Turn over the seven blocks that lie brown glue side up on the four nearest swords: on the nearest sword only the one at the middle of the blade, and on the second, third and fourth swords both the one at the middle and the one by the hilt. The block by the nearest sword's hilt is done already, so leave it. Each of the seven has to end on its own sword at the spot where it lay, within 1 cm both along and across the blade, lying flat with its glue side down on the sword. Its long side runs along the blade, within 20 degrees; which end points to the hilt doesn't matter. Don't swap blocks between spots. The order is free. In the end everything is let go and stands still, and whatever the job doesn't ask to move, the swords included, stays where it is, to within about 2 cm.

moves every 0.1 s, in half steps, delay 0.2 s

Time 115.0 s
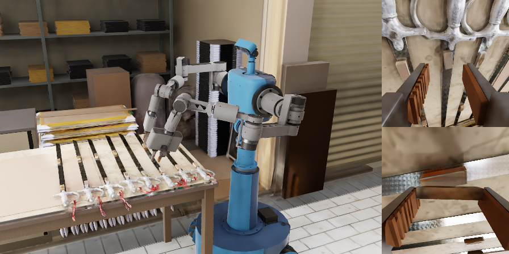C520 R436690720472595488519494402047 L461672623461590518412470462026

R475504487498494516500
R478506485498492516500
R478506484498492516500
R478506485498494516500
R479506486498496516500
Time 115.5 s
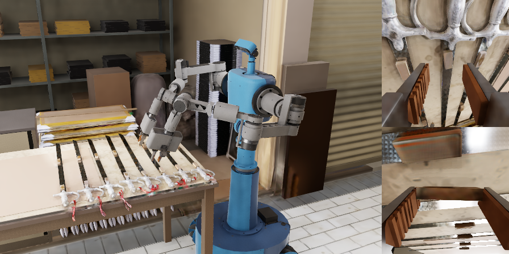C520 R430690715456588484527496404047 L461672623461590518412470462026

R488504491498496510500
R490504492499496508500
R484504490498496510500
R486504491498496510500
R488502491499496508500
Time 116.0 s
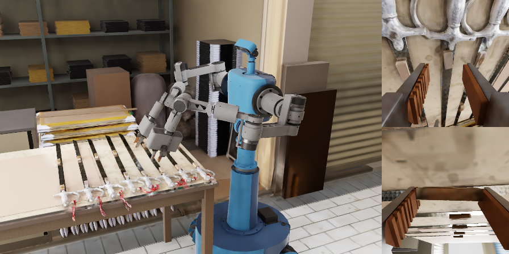C520 R426691712448583481531497405047 L461672623461590518412470462026

R489502494499498508500
R489502494497498508500
R492504493498496506500
R491502495500498506500
R492502497
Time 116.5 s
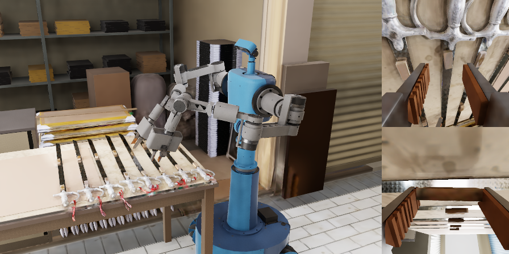C520 R423692710442579478534498406047 L461672623461590518412470462026

R495502496501498504500
R495500496500498506500
R495502496
R495502496499498504500
R497500497
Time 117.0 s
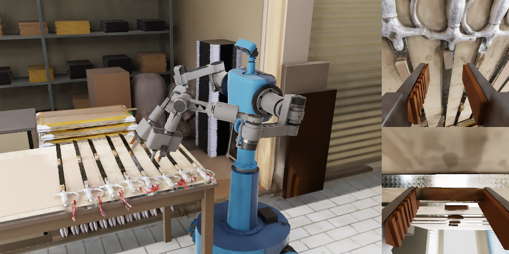C520 R421692709439576477535500406047 L461672623461590518412470462026

R496502499
R495502496499498502500
R494500498499498504500
R496502499
R496502499501500503500
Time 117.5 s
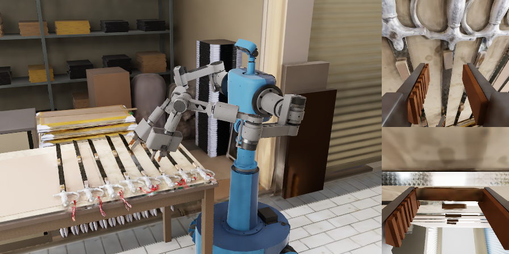C520 R420692708437574476536500407047 L461672623461590518412470462026

R499502497
R499502497499498502500
R498504499
R500506500
R500504500
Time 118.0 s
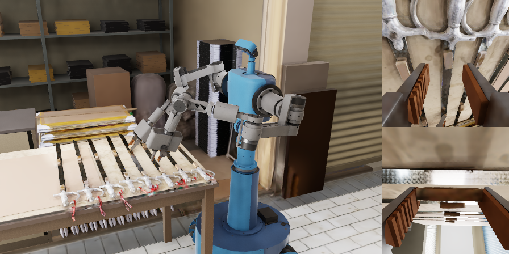C520 R419693708436573475537501407047 L461672623461590518412470462026

R500504500
R500504500
R500506500
hold
hold
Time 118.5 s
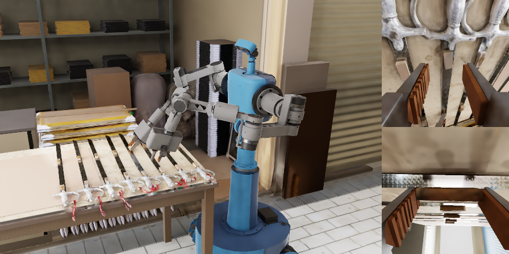C520 R419694708436573475538501407047 L461672623461590518412470462026

hold
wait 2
R500500500500500500514
R500500500500500500511
hold
hold
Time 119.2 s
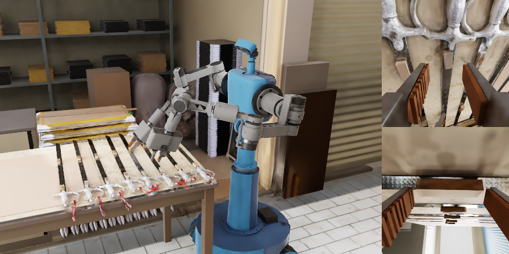C520 R419694708436573475537501407059 L461672623461590518412470462026

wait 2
R500490500
R500478500
R499474504
R501476504499498497500
R502478511499496491500
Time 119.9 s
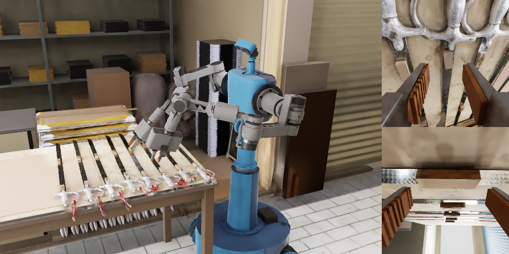C520 R419692708436573475537501407059 L461672623461590518412470462026

R501480515500496489500
R501480515498496489500
R503482516498496487500
R501482520498494487500
R504480518498494487500
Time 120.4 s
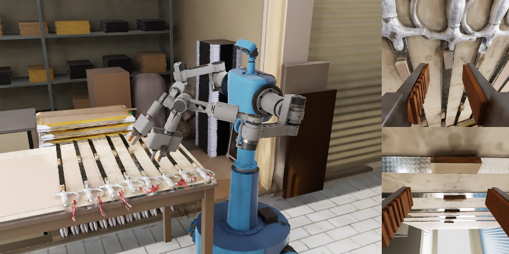C520 R420687711444578472541496409059 L461672623461590518412470462026

R504480518498496487500
R502480518498494487500
R502482518497494486500
R504480518497496486500
R504480518498494487500
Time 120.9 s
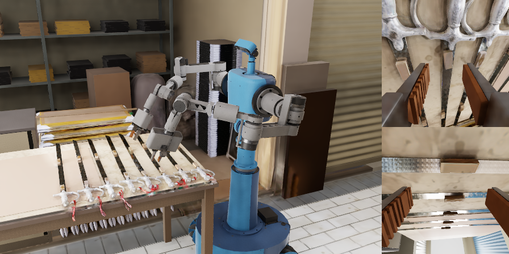C520 R422682716457584467546489412059 L461672623461590518412470462026

R504482518498494487500
R504482518498496487500
R502480518498494487500
R502480518497494486500
R504482518497496484500
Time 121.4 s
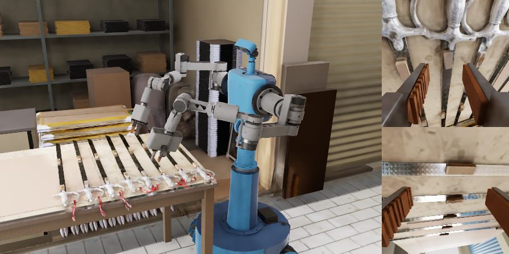C520 R423677720470588464549482415059 L461672623461590518412470462026

R504482518499494485500
R505480517498494487500
R504488508498498493500
R502496501
hold
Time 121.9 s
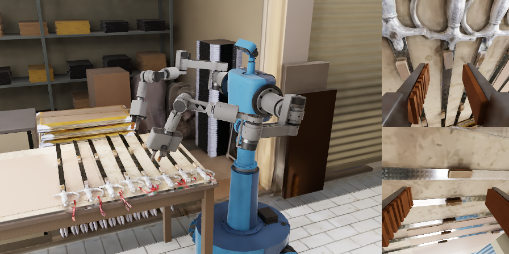C520 R423673725482590462550475417059 L461672623461590518412470462026

hold
hold
hold
hold
hold
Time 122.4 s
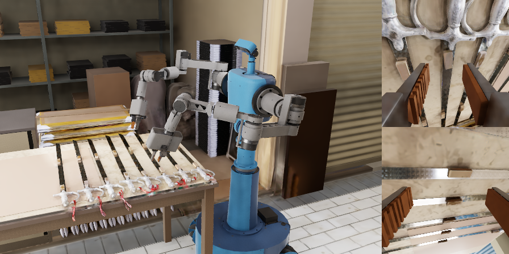C520 R423672725482590461550475417059 L461672623461590518412470462026

hold
hold
hold
hold
hold
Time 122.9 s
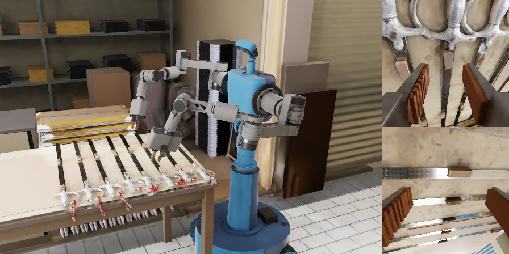C520 R423672725482590461550475417059 L461672623461590518412470462026

hold
hold
hold
hold
hold
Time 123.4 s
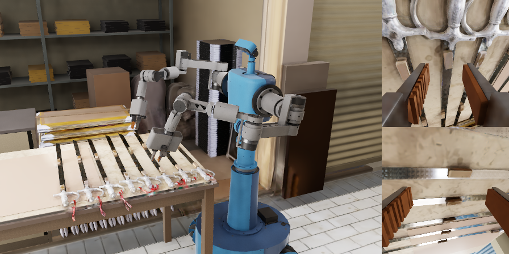C520 R423672725482590461550475417059 L461672623461590518412470462026

done
